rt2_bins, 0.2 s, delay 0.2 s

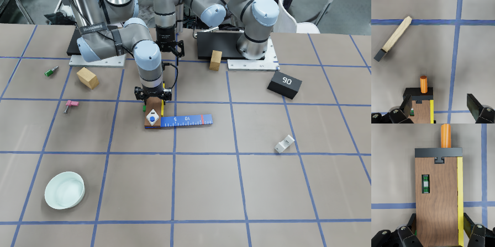R 332 -85 21, -13 0 -99, 0 100 0, 74. L 180 -40 85, 26 1 -97, 0 100 1, 87. Camera 891 -2 803, -51 5 -86, 1 100 5

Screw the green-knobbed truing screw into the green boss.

0 128 128 152 128 128 128 0 128 128 128 128 128 128 1
